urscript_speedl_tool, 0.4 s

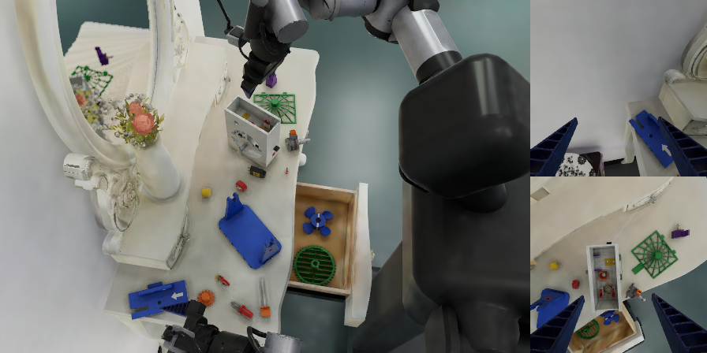R -15 844 748, -23 95 19, 60 -2 80, 87. L -230 931 155, -91 29 29, 30 -1 95, 103. Camera 1124, 0 87 49, 100 0 0

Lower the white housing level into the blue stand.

speedl(in_tool([-0.032, -0.038, 0.083, 0.03, -0.02, -0.02]), a=5) # right
rq_move(42) # right
speedl(in_tool([0.000, 0.000, 0.000, 0.00, 0.00, 0.00]), a=5) # left
rq_move(0) # left
